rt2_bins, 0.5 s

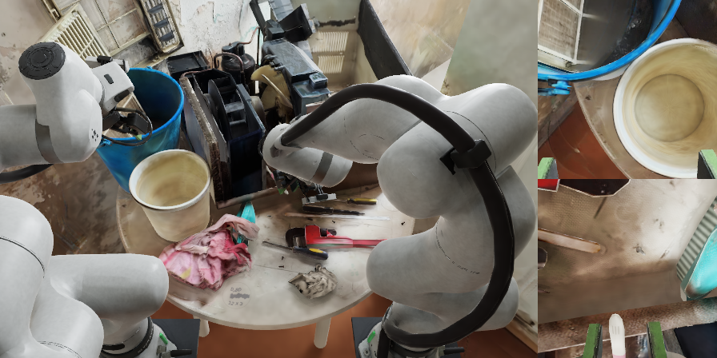R 387 -56 125, 15 30 -94, -37 90 23, 33. L 344 323 374, 45 -1 -89, -10 -99 -4, 91. Camera -373 -1 1083, 64 0 -77, -1 -100 0

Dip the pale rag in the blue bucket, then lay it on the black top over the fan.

0 114 108 157 122 133 152 0 112 86 108 129 141 106 0
